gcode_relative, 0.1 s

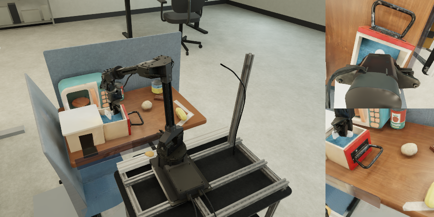R 269 128 99, 2 0 -100, -96 -27 -2, 18. Camera -517 258 652, 75 -33 -57, -40 -92 0

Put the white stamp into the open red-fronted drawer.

G91 G1 X-0.3 Y-0.8 Z-6.7 A-0.1 B0.2 C0.0 S5.8
